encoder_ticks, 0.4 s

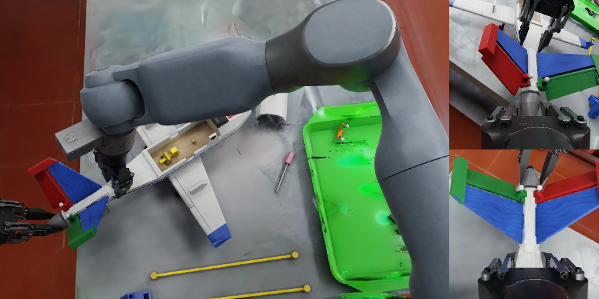R joints -142 -85 97 75 55 -38 -46, 460 149 74, -7 26 -96, 97 24 0, 40. L joints -45 -28 105 -76 -65 6 70, 434 280 78, -11 -68 -72, -92 -20 33, 34. Camera 113 41 900, 38 -16 -91, -38 -92 0
436,1077,3147,2906,2676,1613,1527,40,1539,1734,3245,1184,1309,2113,2845,34

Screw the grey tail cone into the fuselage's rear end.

436,1076,3145,2904,2676,1616,1525,27,1466,1888,3249,982,1467,2072,2646,0
